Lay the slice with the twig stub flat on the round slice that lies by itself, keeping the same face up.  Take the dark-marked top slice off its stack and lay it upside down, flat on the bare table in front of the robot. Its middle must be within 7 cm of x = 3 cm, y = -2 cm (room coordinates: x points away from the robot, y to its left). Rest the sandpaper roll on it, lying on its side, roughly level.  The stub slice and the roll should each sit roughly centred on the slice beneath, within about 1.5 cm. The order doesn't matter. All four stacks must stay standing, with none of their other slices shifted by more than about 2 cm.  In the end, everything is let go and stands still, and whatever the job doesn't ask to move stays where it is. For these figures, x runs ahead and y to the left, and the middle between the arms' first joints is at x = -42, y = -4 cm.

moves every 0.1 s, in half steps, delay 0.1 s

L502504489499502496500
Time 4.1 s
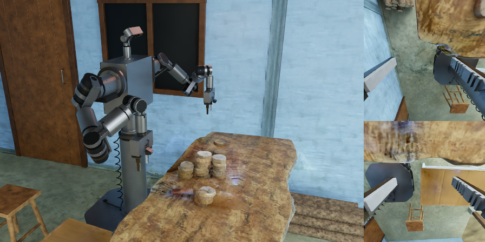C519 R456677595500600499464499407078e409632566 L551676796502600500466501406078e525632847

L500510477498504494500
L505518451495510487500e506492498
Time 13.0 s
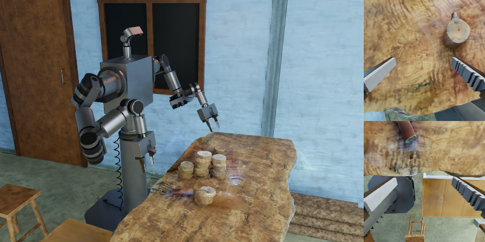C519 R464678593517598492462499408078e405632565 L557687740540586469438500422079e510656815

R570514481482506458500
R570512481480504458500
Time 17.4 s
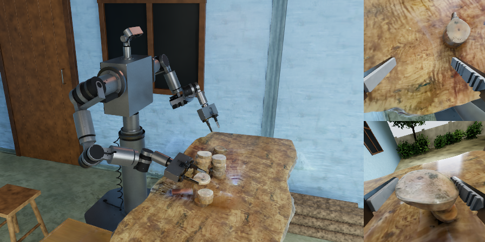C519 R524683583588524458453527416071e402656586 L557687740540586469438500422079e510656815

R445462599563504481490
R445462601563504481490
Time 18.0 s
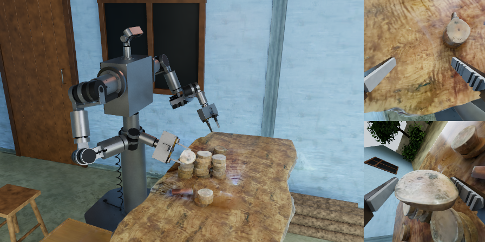C519 R509673616591532473460584465071e389665601 L557687740540586469438500422079e510656815

R485516621584514490490
R490518623586514492490
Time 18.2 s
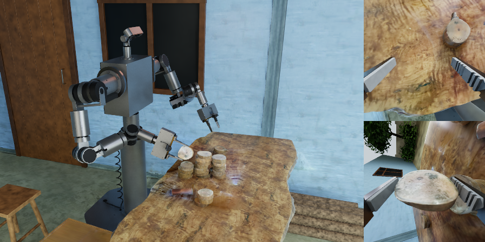C519 R507674628591535479463593495071e387669611 L557687740540586469438500422079e510656815

R499524620583516493490
R506530615580518496490
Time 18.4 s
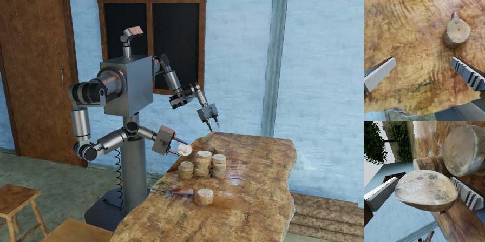C519 R506676641591538486467590527071e385671623 L557687740540586469438500422079e510656815

R523538609577516500490
R538544603571516502490e533496560
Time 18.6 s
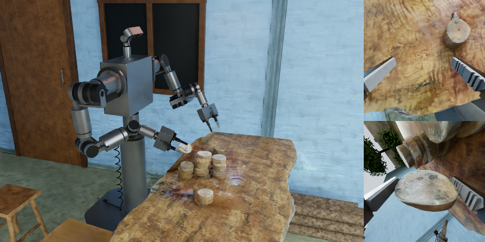C519 R506679651591540490470582549071e385671631 L557687740540586469438500422079e510656815

R549548599568518505490e551494547
R556552594566518506490
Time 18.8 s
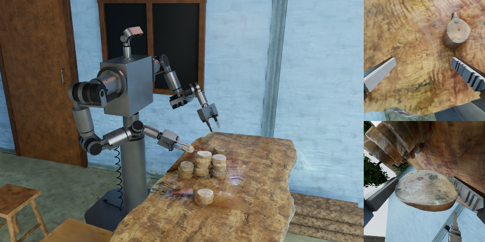C519 R511686664590544496474560576071e389670640 L557687740540586469438500422079e510656815

R556552594564518506490
R556552594563518509490e564482540
